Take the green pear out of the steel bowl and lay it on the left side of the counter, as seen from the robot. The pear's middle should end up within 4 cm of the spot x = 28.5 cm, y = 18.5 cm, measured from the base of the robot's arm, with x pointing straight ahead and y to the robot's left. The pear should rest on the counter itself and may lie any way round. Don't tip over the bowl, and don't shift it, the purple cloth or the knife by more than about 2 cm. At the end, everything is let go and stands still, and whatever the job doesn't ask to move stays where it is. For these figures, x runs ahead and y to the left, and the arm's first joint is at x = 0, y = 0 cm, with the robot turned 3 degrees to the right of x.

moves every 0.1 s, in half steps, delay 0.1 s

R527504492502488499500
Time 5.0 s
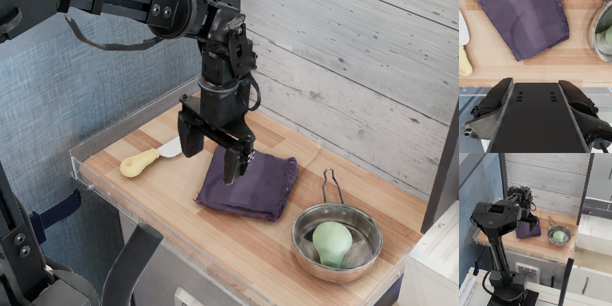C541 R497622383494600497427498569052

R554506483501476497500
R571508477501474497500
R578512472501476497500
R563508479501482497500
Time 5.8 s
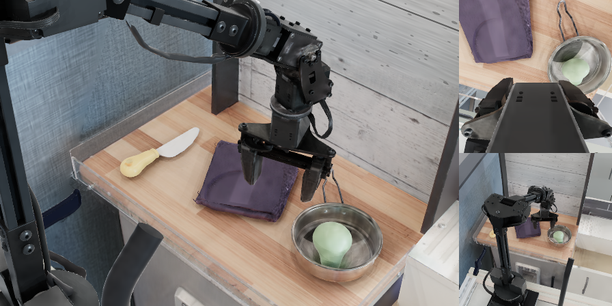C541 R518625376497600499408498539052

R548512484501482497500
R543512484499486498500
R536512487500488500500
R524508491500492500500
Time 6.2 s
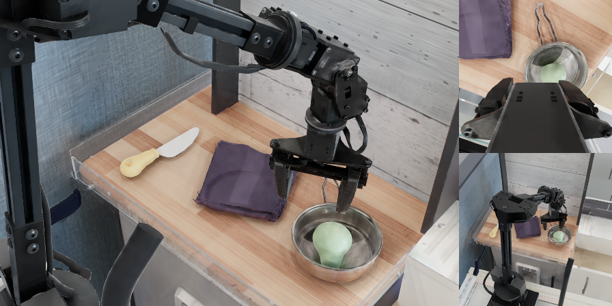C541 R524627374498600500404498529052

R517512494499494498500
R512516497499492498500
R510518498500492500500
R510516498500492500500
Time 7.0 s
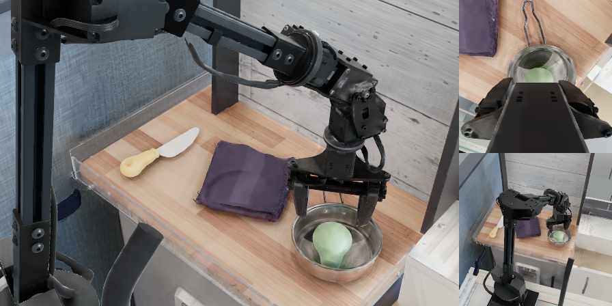C541 R529631372500600500402500520052

R503504501
hold
hold
hold
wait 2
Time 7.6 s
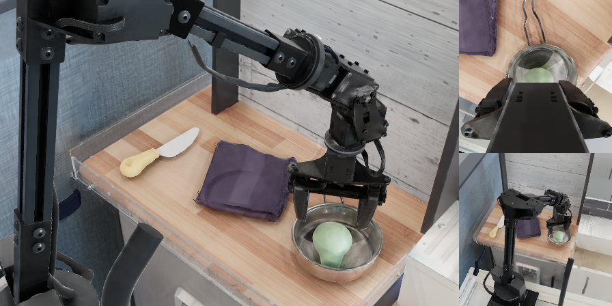C541 R529632372500600500402500519052

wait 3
R502514499
R506530495
R503524496
R498522496
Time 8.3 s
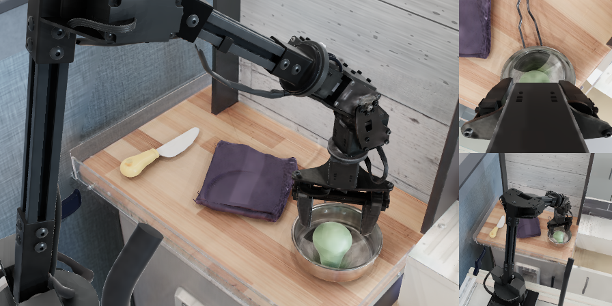C541 R530635372501600500402501519052

R497524499
R497526499
R497516499
R497514499
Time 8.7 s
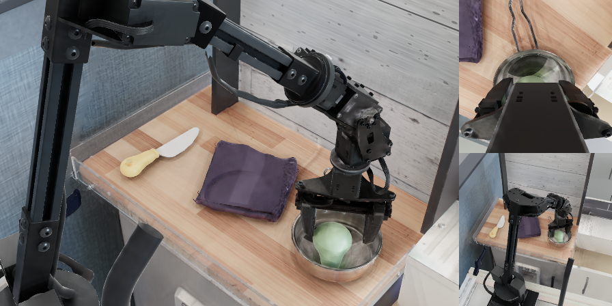C541 R531638372502600501402501519052

R497514499
R495518498
R495518498
R495518498
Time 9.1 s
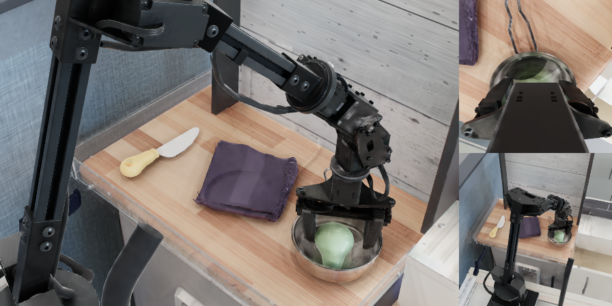C541 R532640373502600501402502519052

R495512498
R495506498
R495502498
R495502498
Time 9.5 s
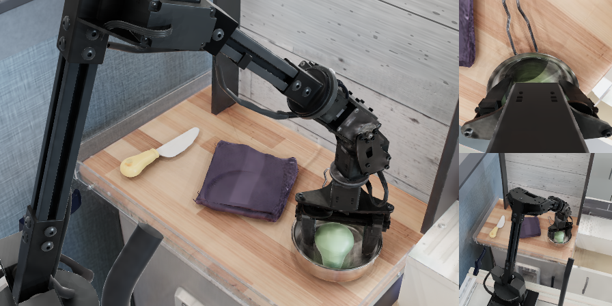C541 R531642372502600501402501519052

R496502500
hold
hold
R498500501500498500495
R498500501500498500495
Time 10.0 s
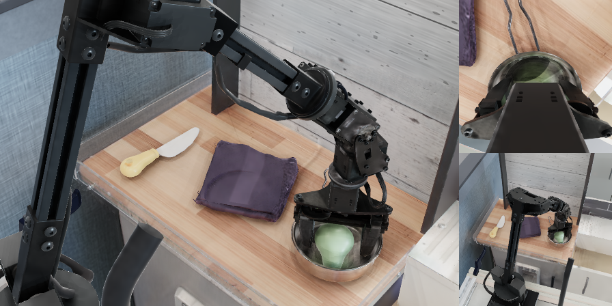C541 R531642372501600501402501519050

R499500498498500501492
R500500500500500500492
R500500500500500500492
R500500500500500500492
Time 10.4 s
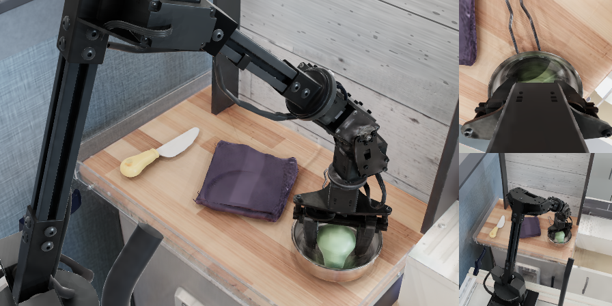C541 R531642372501600500402501519042

R500500500500500500492
R500500500500500500495
R500500500500500500506
R500468500
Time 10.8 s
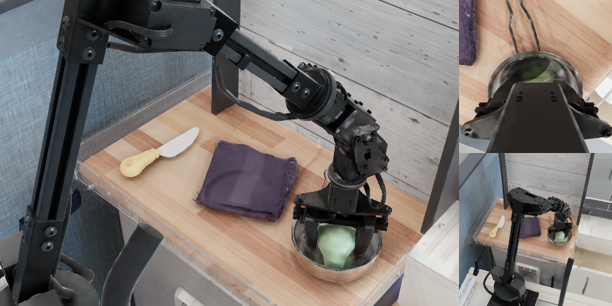C541 R531642372501600500402501519040

R500436500
R502420499
R505414502
R508444503
